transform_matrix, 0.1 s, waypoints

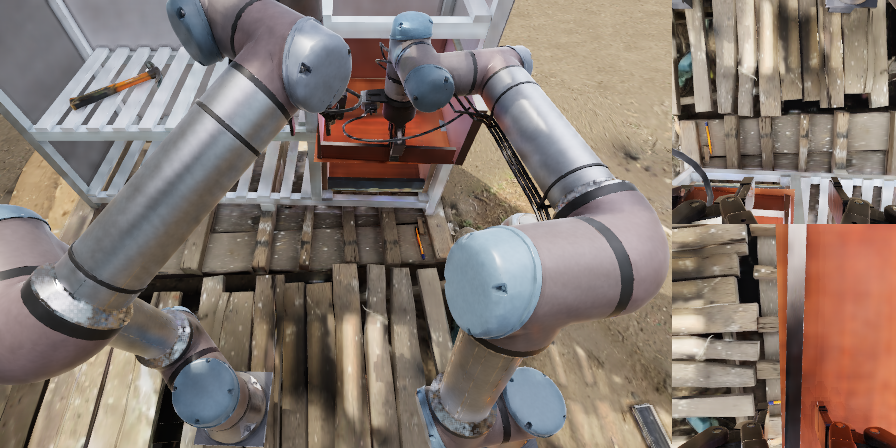R 555 -77 451, 0 0 -100, 100 1 0, 40. L 421 112 635, 14 0 -99, 0 100 0, 63. Camera -109 36 1076, 57 4 -82, 3 -100 -3
right matrix: -0.007 1.000 -0.003 0.555 1.000 0.007 -0.001 -0.077 -0.001 -0.003 -1.000 0.451; gripper: 0.040
left matrix: -0.990 0.001 0.138 0.421 0.001 1.000 0.000 0.112 -0.138 0.000 -0.990 0.635; gripper: 0.063

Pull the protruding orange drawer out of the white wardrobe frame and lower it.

right matrix: -0.015 1.000 0.004 0.555 1.000 0.015 0.001 -0.078 0.001 0.005 -1.000 0.448; gripper: 0.001
left matrix: -0.990 0.000 0.142 0.421 0.000 1.000 0.001 0.112 -0.142 0.001 -0.990 0.636; gripper: 0.062
